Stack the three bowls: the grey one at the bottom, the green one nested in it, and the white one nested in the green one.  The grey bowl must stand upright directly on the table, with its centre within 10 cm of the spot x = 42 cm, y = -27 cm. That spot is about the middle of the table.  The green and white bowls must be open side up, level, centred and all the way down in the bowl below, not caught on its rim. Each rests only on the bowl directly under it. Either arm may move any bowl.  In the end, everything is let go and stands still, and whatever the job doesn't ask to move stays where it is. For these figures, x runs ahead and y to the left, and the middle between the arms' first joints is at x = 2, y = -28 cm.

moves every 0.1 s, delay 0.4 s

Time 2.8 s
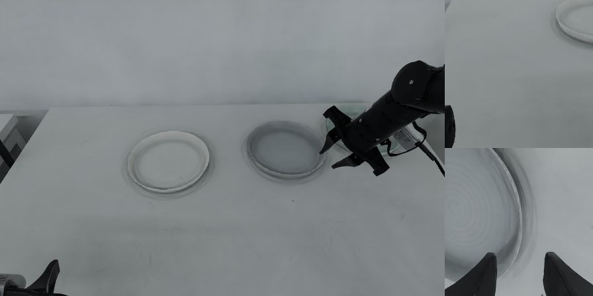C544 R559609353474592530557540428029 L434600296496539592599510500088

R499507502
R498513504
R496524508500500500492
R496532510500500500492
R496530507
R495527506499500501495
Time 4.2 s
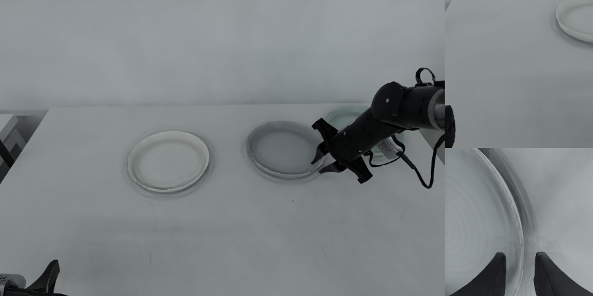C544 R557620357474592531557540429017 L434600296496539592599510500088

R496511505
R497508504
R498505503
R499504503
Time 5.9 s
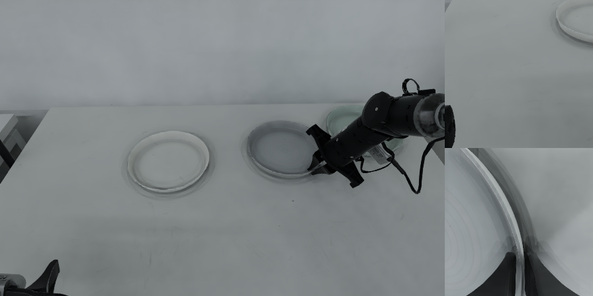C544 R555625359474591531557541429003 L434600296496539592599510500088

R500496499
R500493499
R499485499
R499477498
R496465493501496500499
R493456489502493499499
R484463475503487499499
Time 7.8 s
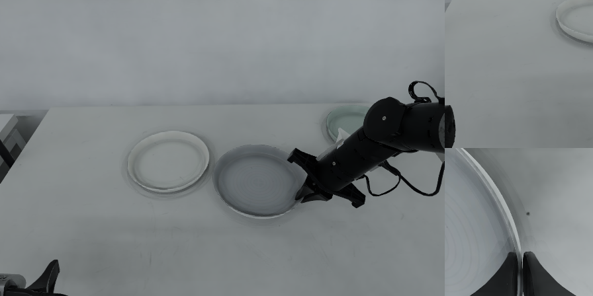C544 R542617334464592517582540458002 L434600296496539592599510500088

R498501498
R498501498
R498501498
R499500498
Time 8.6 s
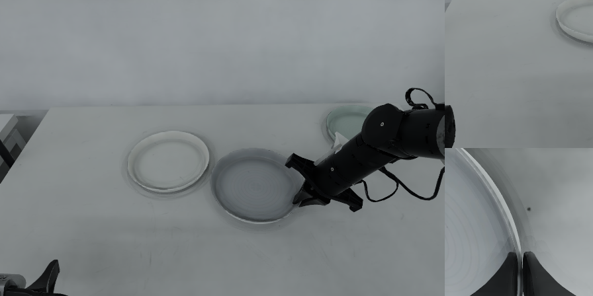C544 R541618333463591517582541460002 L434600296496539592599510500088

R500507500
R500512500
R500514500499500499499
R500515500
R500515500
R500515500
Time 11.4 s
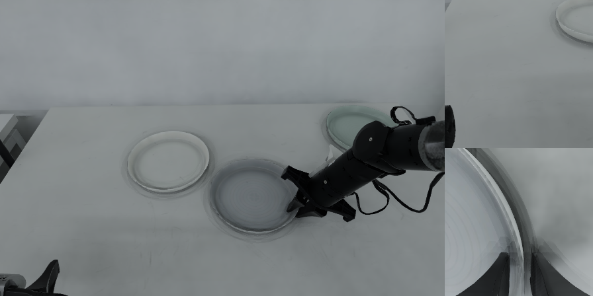C544 R540626333464592517582540460012 L434600296496539592599510500088

R510477497
R519465502500506501500
R526459507501510501500
R538460519501518501506
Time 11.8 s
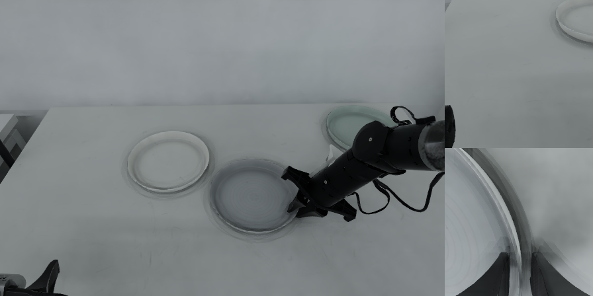C544 R541625333464592517583539460012 L434600296496539592599510500088

R547465528501524501506
R554473534500529501508
R557479535500531501505
R559484536501532501507
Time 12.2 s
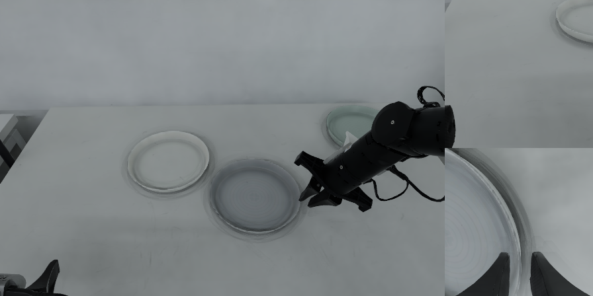C544 R546616334465592519579539454013 L434600296496539592599510500088

R561491536500532501505
R562496536500533501500
R562498537500533500500
R556499533501529500500
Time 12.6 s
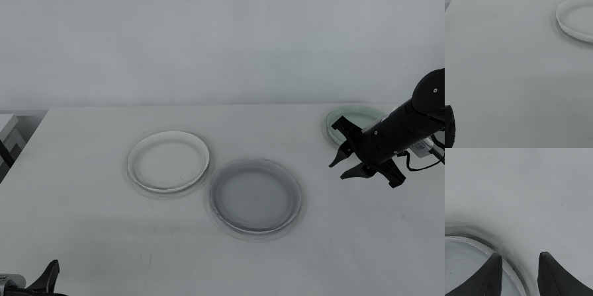C544 R563607345473592530561540432023 L434600296496539592599510500088

R550499529501525500500
R539499521502519499500
R531498517502515499500
R522497511502510499500
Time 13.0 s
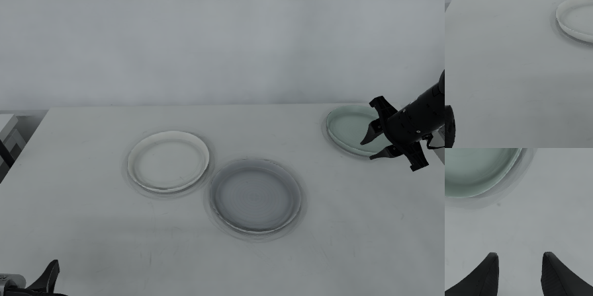C544 R579606356483592536536540416026 L434600296496539592599510500088

R517495509503506499500
R511494505503503499500
R508493504503502498500
R507492504503501498500
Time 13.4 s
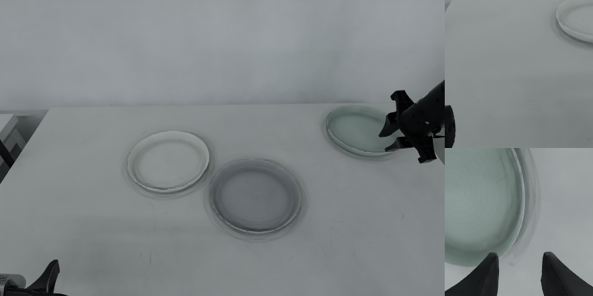C544 R591608363492592538514539409026 L434600296496539592599510500088

R506492504503501498500
R506492503503501498500
R506492503503501499500
R505493503
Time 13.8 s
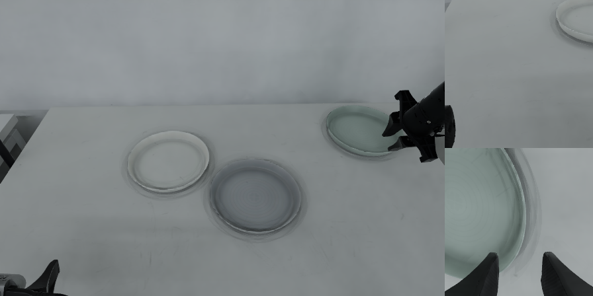C544 R594609364493592538510538408026 L434600296496539592599510500088

R504493503
R502494503
R501495502
R500495501
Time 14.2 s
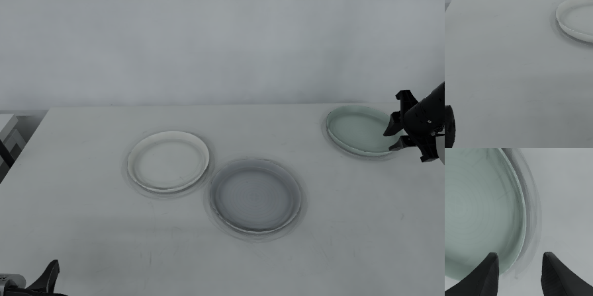C544 R594609364494592538510538408026 L434600296496539592599510500088

R500497500
hold
hold
hold
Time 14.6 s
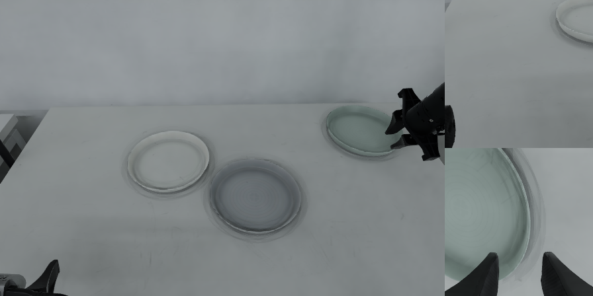C544 R595608365495592539509540409026 L434600296496539592599510500088

hold
R501507501
R501514502
R501525505
R500535505
R500533504
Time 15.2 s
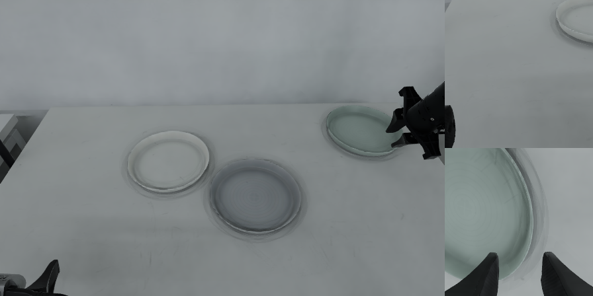C544 R595607365495591540509540409026 L434600296496539592599510500088

R499530504498499501493
R498526504498499501493
R497524504
R497522503
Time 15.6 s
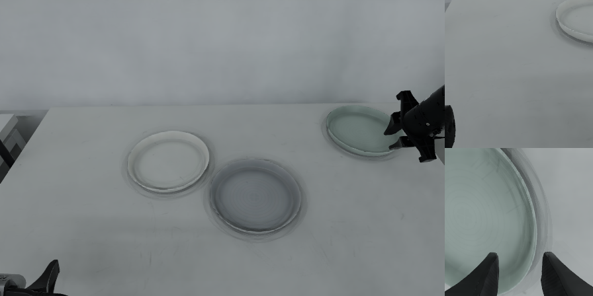C544 R596612367496591542510542410026 L434600296496539592599510500088

R497518503
R497514502
R496512502
R496511503
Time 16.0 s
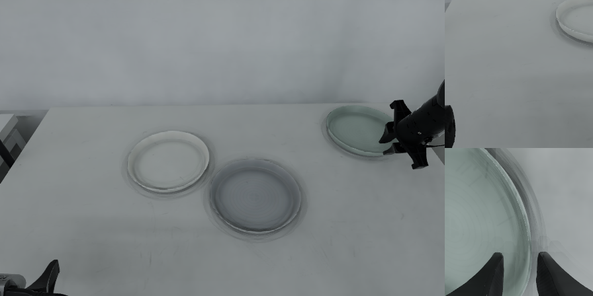C544 R597619369496591541510542410020 L434600296496539592599510500088

R496513504
R495512504
R495510503
R495507502
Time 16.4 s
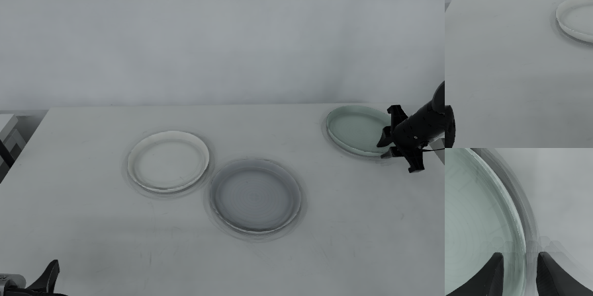C544 R597622369496591541510541409020 L434600296496539592599510500088

R494505501
R494504501
R495505500
R494505500
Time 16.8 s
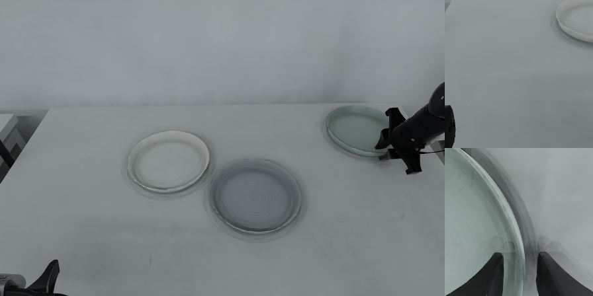C544 R597624370496591541510541409020 L434600296496539592599510500088

R495504500
R497502500
hold
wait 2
R500500500500500500480
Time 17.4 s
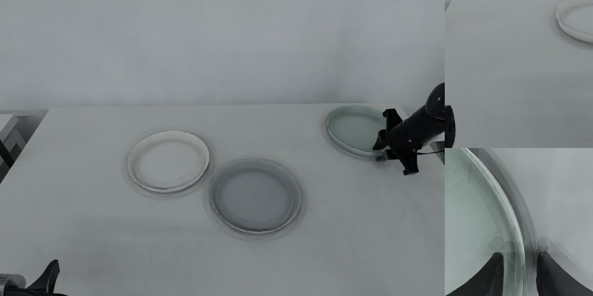C544 R596625370495591540510540409020 L434600296496539592599510500088

R500500500500500500480
R500500500500500500494
hold
hold
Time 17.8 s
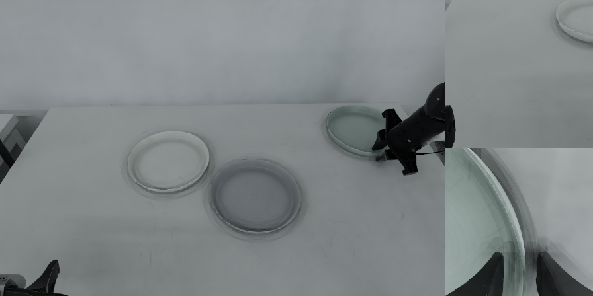C544 R596625371495591540510540409020 L434600296496539592599510500088

hold
R500496500
R500492500
R498483499
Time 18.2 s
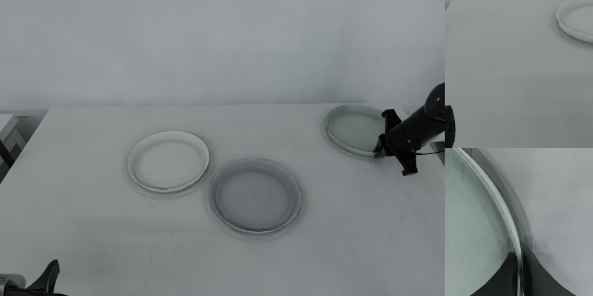C544 R596625370495592540510540409002 L434600296496539592599510500088

R497474498500499500499
R487465492501494499499
R479459487502489499499
R466465478502482498499
R456476469501477499499
R450487465500474500499
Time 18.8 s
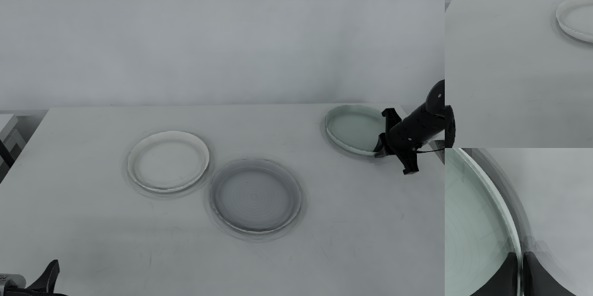C544 R594623369493592538510538408002 L434600296496539592599510500088

R448492464500474500499
R448495464500474500499
R449496464500475501499
R449498464500475501499
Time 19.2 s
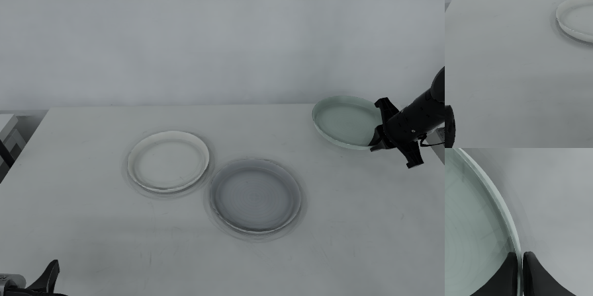C544 R584613363487592538529540413002 L434600296496539592599510500088

R449499463499475501499
R448502463499474501499
R448505462498474501499
R455509465498477501499
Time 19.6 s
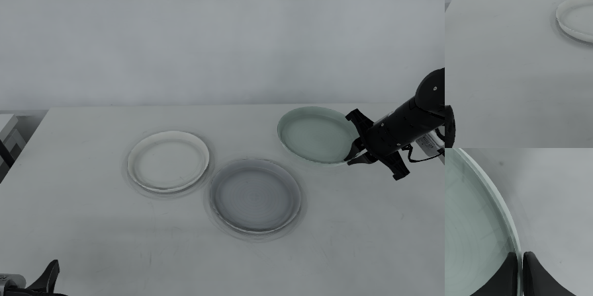C544 R568611352477592533554540426002 L434600296496539592599510500088

R461511468498481501499
R470511475498486501499
R477510481498490501499
R485508488498494501499
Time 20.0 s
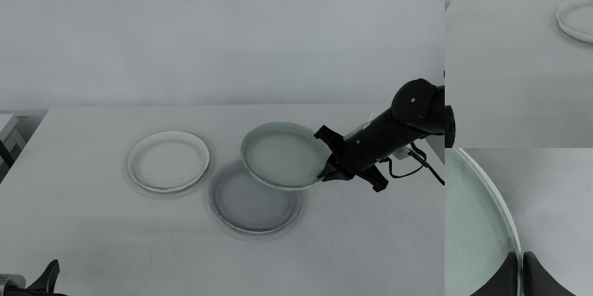C544 R554611343469591526571541443002 L434600296496539592599510500088

R490507491498496501499
R494506493498498501499
R496506494
R498505495497501501499
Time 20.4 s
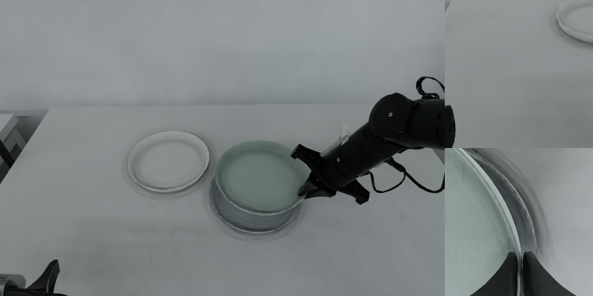C544 R543614335465592519581540458002 L434600296496539592599510500088

R498505495497501501499
R498505495497501501499
R498504496497501501499
R499503497
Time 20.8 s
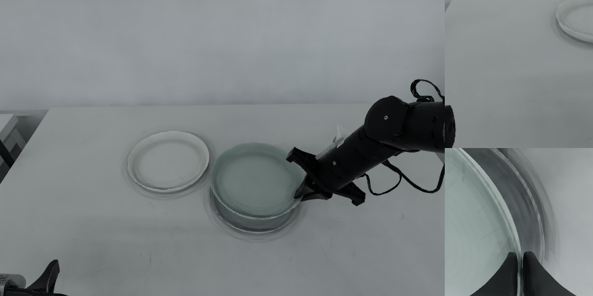C544 R541615334464591519583541461002 L434600296496539592599510500088

R500503498
R500503498
R500502498
R500501498
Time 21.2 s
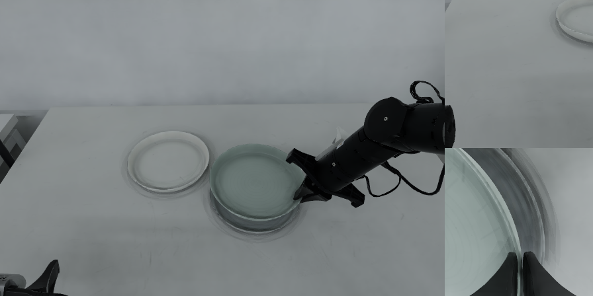C544 R541615333463591518582541461002 L434600296496539592599510500088

hold
hold
hold
hold
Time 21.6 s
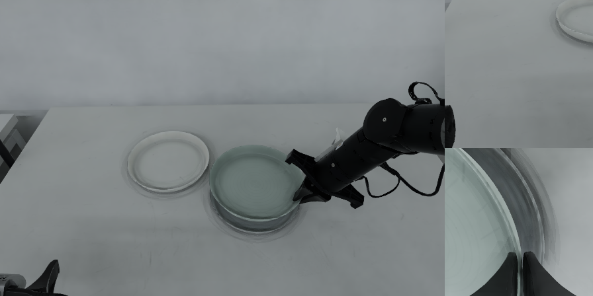C544 R541615333463591517582541460002 L434600296496539592599510500088

hold
R500505501499500499499
R499508501499500498499
R499509502499500497499
R500506503500499497499
R501505505501499496499
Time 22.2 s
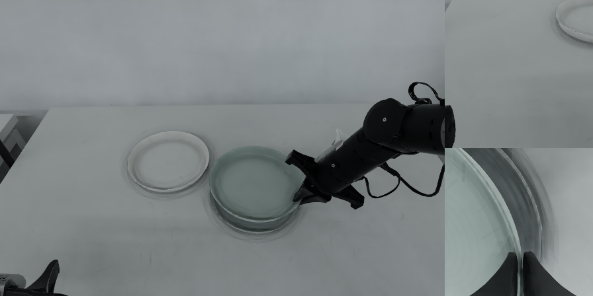C544 R541616333463591517582540460002 L434600296496539592599510500088

R501505506502499496499
R501506506501499496499
R501504506502499497499
R501501506502499498499
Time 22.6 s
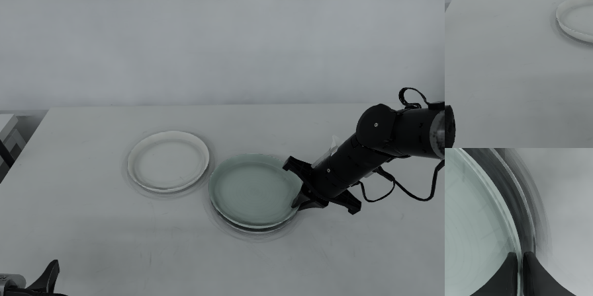C544 R540619331465593513583537458002 L434600296496539592599510500088

R500500506502499498499
R500500505502499498499
R501501505
R501501504
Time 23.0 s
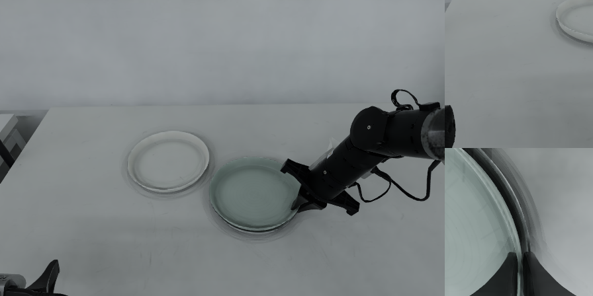C544 R540621332468594512583534457002 L434600296496539592599510500088

R501500503
R501500503
R501500503
R501500502
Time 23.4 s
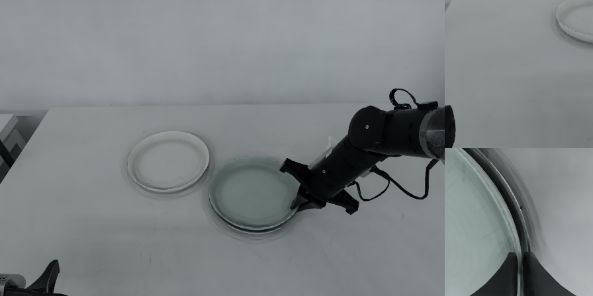C544 R540621332468594512584534458002 L434600296496539592599510500088

hold
hold
R500500501501500500514 L501499500497499498500
R500500501501500500511 L503498501494499495500
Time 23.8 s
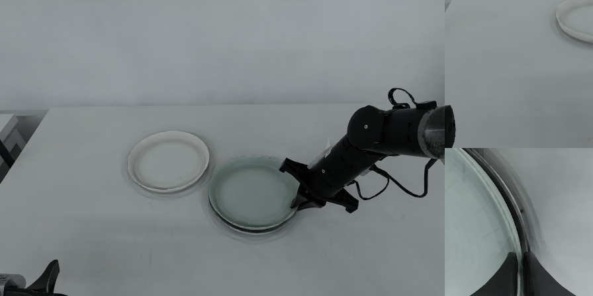C544 R540621333469594513585533459002 L434600296496539592599510500088

R502497499500500500506 L506495505489498490493
R503493496 L509491509486497485493
R505484494500499500500 L510490514485496483491
R508475492 L511490517486495482494
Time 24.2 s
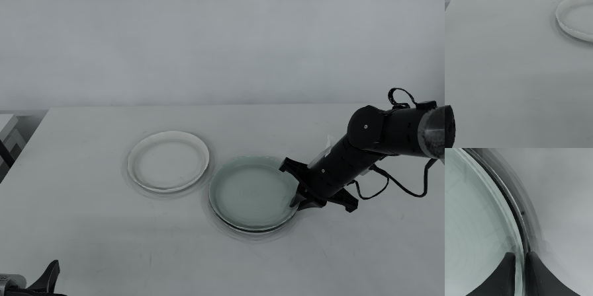C544 R540621333469594514585534459009 L434600296496541591600510500088

R509461487505493498519 L513491527483493480484
R509454482508489496519 L516491536481492478487
R507455475514481494530 L519492548479490476477
R504462468517475492521 L521495555478489476483
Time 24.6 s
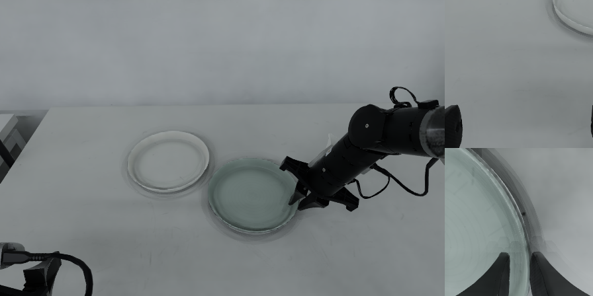C544 R541620333469594514585534459012 L436599297499553585600499502079

R503471465520472490527 L523500561477488476472
R503478466521472489518 L524505562476488476480
R503483469523472490524 L525511562475488476489
R503486471524472490516 L526515561474488476500
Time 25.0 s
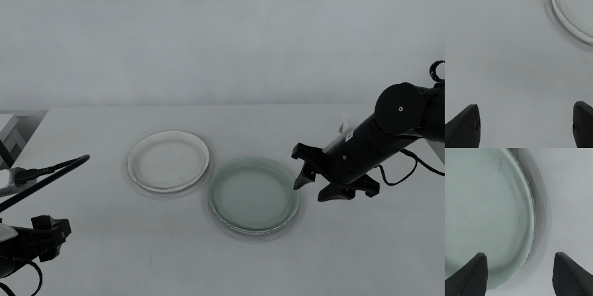C544 R543605329470593522590535474046 L441596309506573568596478515053

R503490472525472490512 L523514552477488479500
R503493473525473490505 L521512541479489481500
R503497477523476491500 L518507526483492485500
R502499482521480492500 L517503517486494487500
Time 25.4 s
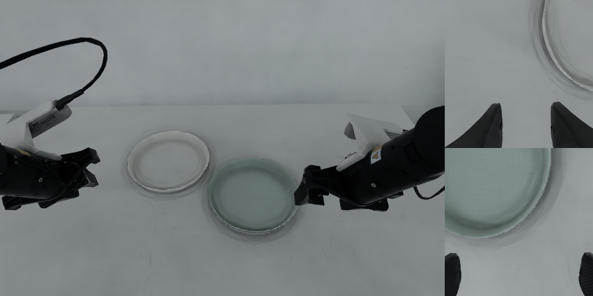C544 R544597318470589534595527512079 L447600332517586548586463536029

R501500488516484494500 L514497507490496490500
R500501492513488496500 L512493500493497492500
R499501497510491497500 L511488495496498493500
R499501500507494498500 L510486492497499494500
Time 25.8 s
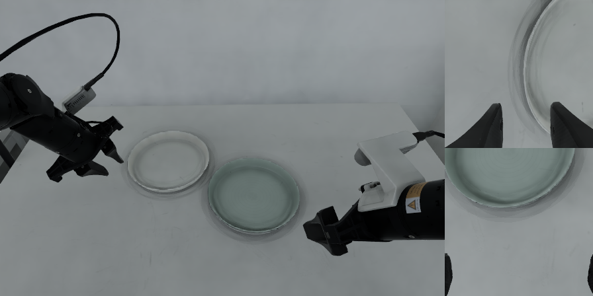C544 R545594308467582546589512544087 L451607349526591532575460553028

R498500503505496499500 L510485490498500495500
R498500504504498499500 L509485490498500495500
R497500504503499500500 L509485490498500495500
R497500505 L509485490498500495500
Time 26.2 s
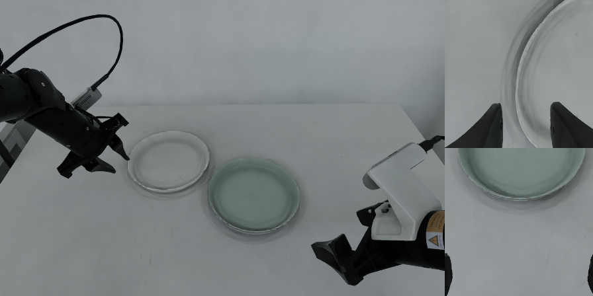C544 R546594304464578550584503555087 L452610352528592528571461558028

R498501504 L508486492499500496500
R499502502 L505488495
R499503501 L503493497
R500503501 L501498498
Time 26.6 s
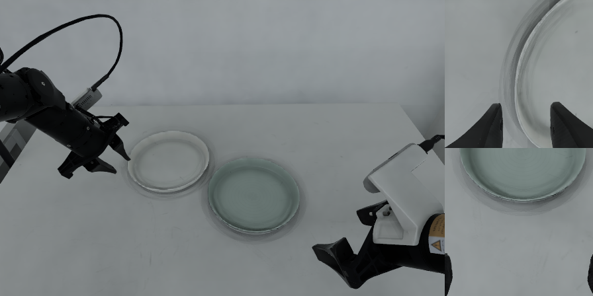C544 R546594304463577552582500558087 L453610352529592526570461559028

R500502501
hold
hold
hold
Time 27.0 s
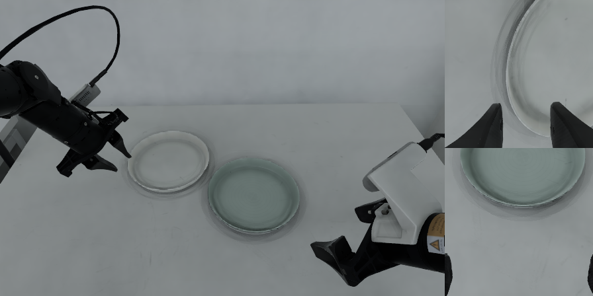C544 R546594305463576553582500558087 L454606350532591526569459559028

hold
L500508500
L501515500
L502526502500500500493
L503533505501501500493
L503529505
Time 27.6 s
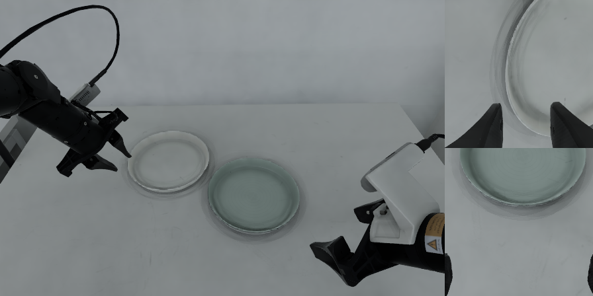C544 R546594305463576553582500558087 L454606350532591526569459559028

L503525505501500501495
L505521506500500501495
L506520506
L505519504
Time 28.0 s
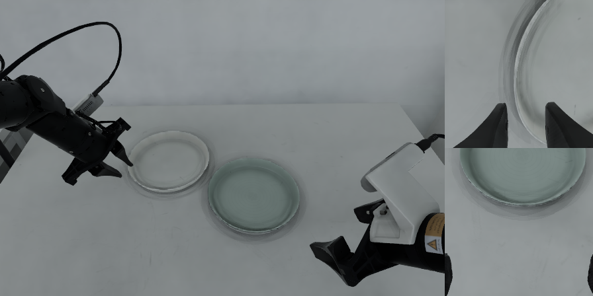C544 R546594305463576553582500558087 L455613350533591526568458560022

L504516504
L503512503
L504511502
L504511502
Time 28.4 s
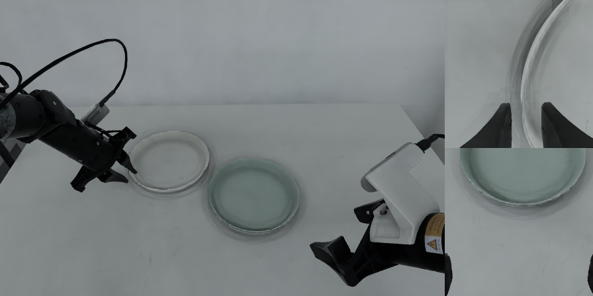C544 R546594305463576553582500558087 L456619351533591526568458560017

L504512502
L504512502
L503510501
L503507500
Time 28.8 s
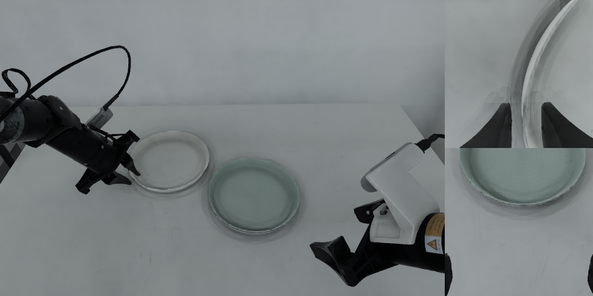C544 R546594305463576553582500558087 L457622353533591526568458560017

L502505500
L502504499
L501504499
L501504499
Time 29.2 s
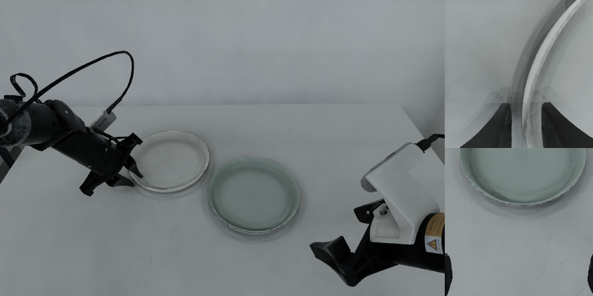C544 R546594305463576553582500558087 L457624353533591526568458561017

L501504499
L501503500
hold
hold
hold
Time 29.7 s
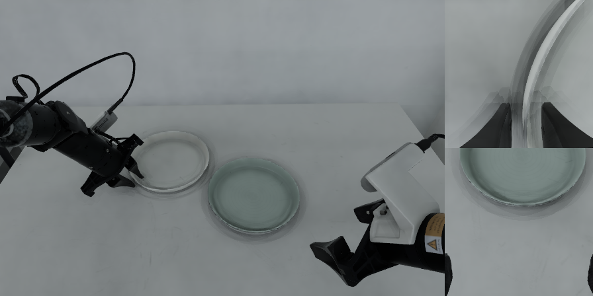C544 R546594305463576553582500558087 L458624353532591526568458560017

hold
L500499500501500500482
L500500500501500500482
L500500500500500500495
hold
